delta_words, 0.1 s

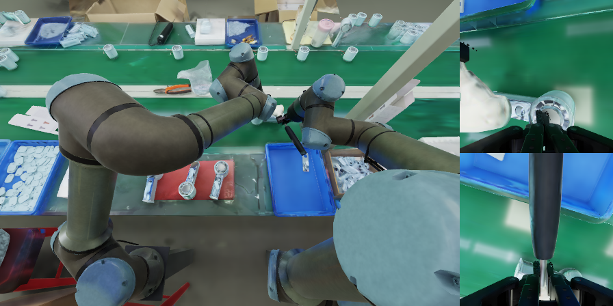R 236 655 462, -11 94 31, -95 0 -32, 9. L 142 686 546, 34 94 -1, -94 34 2, 1. Camera 760, 0 90 43, 100 0 0

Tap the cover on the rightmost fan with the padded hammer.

R right 1 away 3 tipaway 0 close 9 L left 1 down 2 tipaway 0 close 1
